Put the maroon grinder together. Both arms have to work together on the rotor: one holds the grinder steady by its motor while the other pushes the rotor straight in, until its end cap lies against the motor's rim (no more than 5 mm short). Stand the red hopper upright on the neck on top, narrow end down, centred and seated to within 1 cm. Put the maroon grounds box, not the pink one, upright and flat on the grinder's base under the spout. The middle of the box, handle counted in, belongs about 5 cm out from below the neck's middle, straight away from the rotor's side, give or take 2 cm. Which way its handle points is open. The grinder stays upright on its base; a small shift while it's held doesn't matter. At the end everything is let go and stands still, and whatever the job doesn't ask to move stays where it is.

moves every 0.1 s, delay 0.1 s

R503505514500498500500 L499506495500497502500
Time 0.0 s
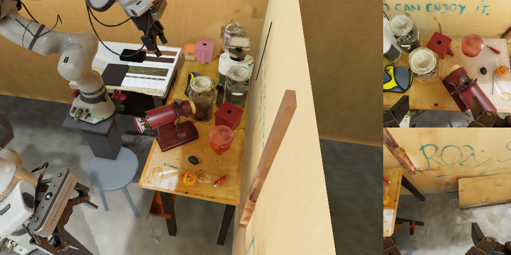C551 R442660302547588494479504402088e298613344 L474660479546588489483497402088e325612489

R505510529499495500500 L498512491500495505500
R509517548499493500500 L497519486500493507500
R510519554499492499500 L498520485499492508500
R512521558500491500500 L497521484499491508500
R512521558500492500500 L497520484500491508500
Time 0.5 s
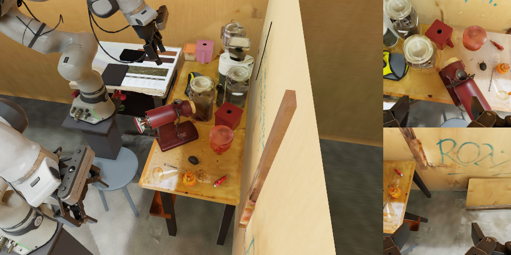C551 R446668325547588499493502400088e297613339 L472669472536593493496494400088e329608487

R511521558499492500500 L497520484500491508500
R511521558499492499500 L497520484500491508500
R507522557499491500500 L497520484499491508500
R506523557499491500500 L497520484500491508500
R503524557500492500500 L497520484500492508500
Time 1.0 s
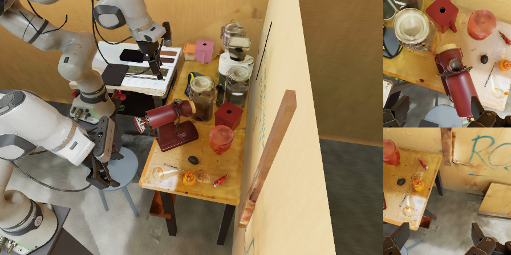C551 R450679355547588504509500400088e304606331 L470680464523597497514494401088e337601483

R501525558500492500500 L497520484500492508500
R497526557500493500500 L497520484499491508500
R496526557500493500500 L497520484499491508500
R494526556500493500500 L497520483499492508500
R492526556501493500500 L497520483500492508500
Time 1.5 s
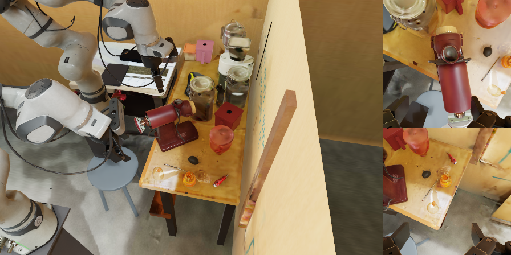C551 R448691382546588510522499402088e317597331 L468690457510599498528496404088e347595480

R490526555501493499500 L497520484500491508500
R488527554501493500500 L497520484500491508500
R488528554500493500500 L498518486499492507500
R489527555500494500500 L499515487499494506500
R490528554500494499500 L500508493500497503500
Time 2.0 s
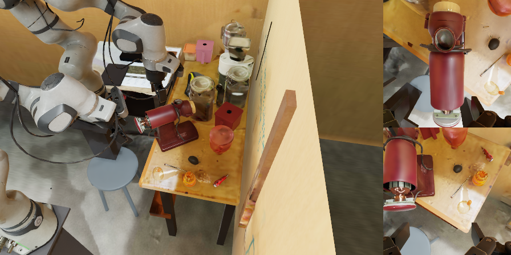C551 R442705410544588517535500406088e334590340 L466700449497600498543500410088e360590477

R488528554500493500500 L500502497
R491523545500494500500
R494518537500496500500
R498509518
R498504507
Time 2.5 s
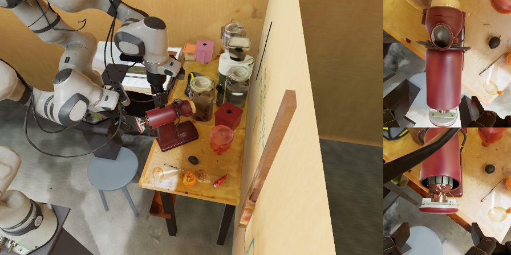C551 R436717433542588521545500410088e349589354 L466701447495600498544500410088e363589477

hold
hold
hold
R504507501 L502513501498500503500
R508514503 L505527502496500507500
R511518505 L508538501495500508500
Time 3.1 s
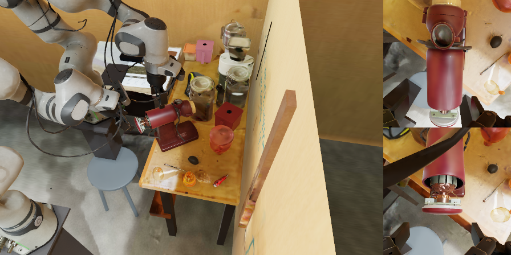C551 R437719433542588520544499410088e351590357 L466705448491599496544501410088e367588476

R510517506 L510538500495500507500
R507513506 L505531498497500503500
R505511505 L502529499
R505508504 L501523499
R504508503 L500518498
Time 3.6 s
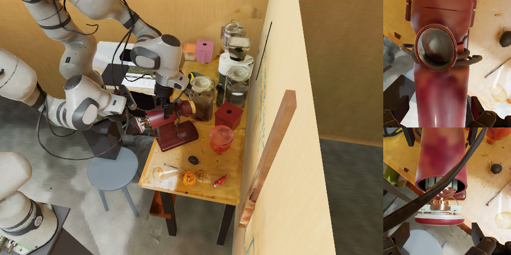C551 R441725435542588521545500410088e357592364 L468721449484598492545500410088e384586476

R504508503 L502514498
R505508503 L501515499
R504505503 L500511499
R502501502 L501504499
R500499502501500500460 L501499499500501500460
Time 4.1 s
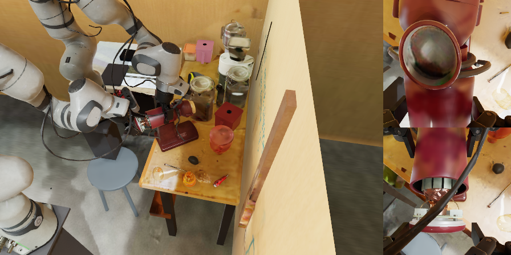C551 R443729436542588520544500410088e359594368 L468727449485598492545500410088e390586476

R500499501501500500460 L500499499500500500460
R500500500500500500460 L500500500500500500460
R500501499500500500460 L500500500500500500460
R500501499500500500460 L500500500500500500460
R500501499500500500460 L500500500500500500460
